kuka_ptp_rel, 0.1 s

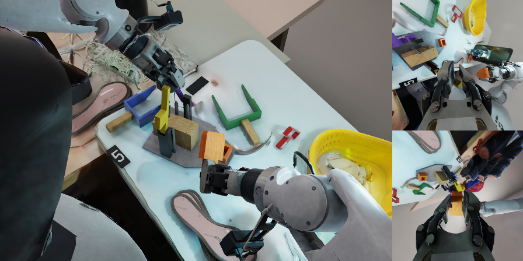R joints -133 28 132 -127 -132 0 -36, 330 -68 279, 10 76 -65, -60 56 57, 24. L joints -30 -49 47 -91 -80 -3 -41, 481 94 278, 15 -73 -66, -5 -68 73, 8. Camera 16 -229 986, 46 28 -84, 52 -85 0

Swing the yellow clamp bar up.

R: GRIP(0.0)
L: PTP_REL {A1 -1.32, A2 1.85, A3 0.44, A4 -3.63, A5 0.54, A6 0.85, A7 1.54}
